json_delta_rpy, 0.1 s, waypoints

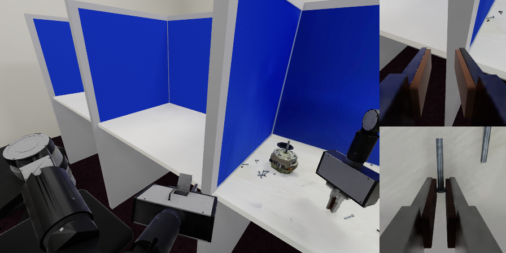R 517 -469 21, 0 0 -100, -97 -23 0, 7. L 477 -22 139, 88 -24 -41, -27 -96 -1, 17. Base. Camera 123 -2 472, 91 -4 -42, -3 -100 3

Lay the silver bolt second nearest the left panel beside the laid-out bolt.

{"right": {"position": {"x": -0.7, "y": 0.0, "z": -6.8}, "grip": 0.27}, "left": {"position": {"x": 0.3, "y": 0.3, "z": 0.4}}}
